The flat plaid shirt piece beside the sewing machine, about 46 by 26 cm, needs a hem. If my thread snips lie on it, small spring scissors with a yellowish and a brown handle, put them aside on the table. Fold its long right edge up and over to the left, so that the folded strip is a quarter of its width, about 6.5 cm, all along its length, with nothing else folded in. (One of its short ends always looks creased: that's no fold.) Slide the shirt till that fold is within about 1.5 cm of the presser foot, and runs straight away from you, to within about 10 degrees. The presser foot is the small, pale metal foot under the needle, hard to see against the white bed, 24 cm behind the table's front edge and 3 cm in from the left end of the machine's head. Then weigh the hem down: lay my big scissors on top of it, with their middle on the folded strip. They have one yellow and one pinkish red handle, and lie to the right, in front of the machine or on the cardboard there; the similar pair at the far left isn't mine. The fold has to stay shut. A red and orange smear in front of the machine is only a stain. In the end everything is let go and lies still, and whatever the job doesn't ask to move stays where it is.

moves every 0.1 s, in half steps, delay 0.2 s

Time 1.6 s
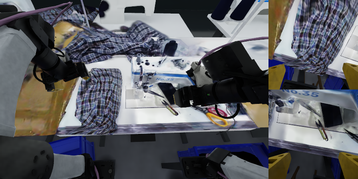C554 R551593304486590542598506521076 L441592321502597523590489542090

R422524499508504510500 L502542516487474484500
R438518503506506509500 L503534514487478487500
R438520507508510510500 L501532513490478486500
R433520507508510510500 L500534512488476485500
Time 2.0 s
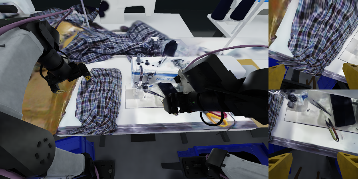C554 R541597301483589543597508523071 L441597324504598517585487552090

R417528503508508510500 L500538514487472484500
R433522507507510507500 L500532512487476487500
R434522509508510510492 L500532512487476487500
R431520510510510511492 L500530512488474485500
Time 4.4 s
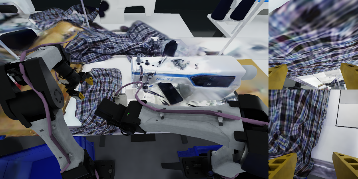C554 R484631304476586546597517519056 L439630337533594494528496596082

R470502528506496506500 L504512498488484490500
R472500525504496505500 L504510498489486491500
R472502525504498505500 L504512498489488491500
R474502526504498505500 L501512498489488491500
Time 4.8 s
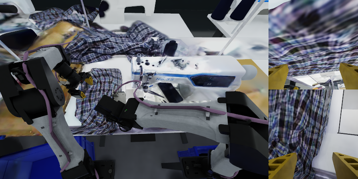C554 R482633307476585547597517518056 L438632339536593495522497597080

R475502524504498505500 L501512498489488491500
R478500519504498505500 L501508498491490492500
R478496515504498505500 L502504497493492493500
R480494513504498505500 L503502495493494493500
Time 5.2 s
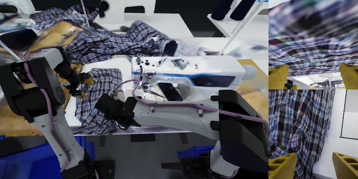C554 R481635310476585547597517518056 L438634339538592494518499598080

R481492511504498505500 L503500495493496493500
R481494511504498505500 L502500494493496493500
R482494510 L502502494493496493500
R485494509 L504502491492496495500
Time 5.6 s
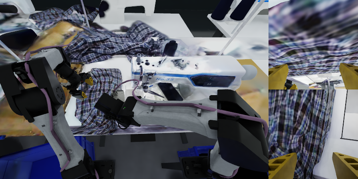C554 R480635310476585547597518518056 L438634340539592494517499599080

R491496506 L505500489493498496500
R495498504 L505498492
L502498497
hold
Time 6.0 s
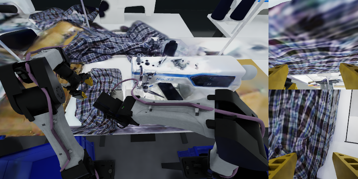C554 R478634311474584548596519519056 L438634339541591493515501599080

hold
hold
hold
R500520507 L501514496
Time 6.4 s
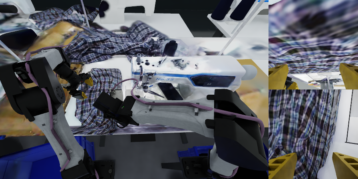C554 R478634312473584548596519520056 L439634339542591492515502599080

R501536513 L501526491
R502546516 L503536488500502500500
R505540511 L502530489
R507538504 L499526497
R507536500 L498526499505504503500
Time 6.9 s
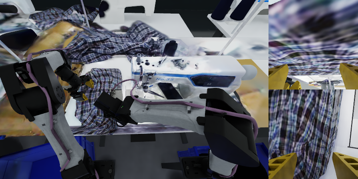C554 R477638314473583549596520519056 L439637337542590490515503599080

R508536498 L498528496
R511538498 L499528494
R512536496 L498526499
R512536493 L498526499
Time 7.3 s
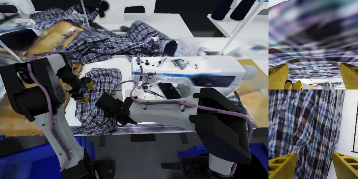C554 R477641315473583549596520519056 L439640337542590491515503599080

R512536493 L498528499
R512532493 L498528499
R512526493 L498526499
R513522492 L497526498
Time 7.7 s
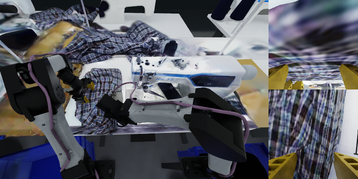C554 R477644316472583549596521519056 L439641337542590491515502599080

R513522492 L497526498
R513522492 L497524498
R513522492496500495460 L498524499
R513520492496500495460 L498522499
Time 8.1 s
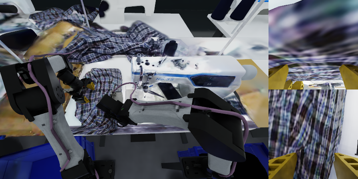C554 R477644316472582549596521519056 L439642337543590492515502599080

R505518489494498498462 L499522497
R508522484493498496483 L496522495
R510522485493498493490 L496520495
R509520487494498494491 L496518495
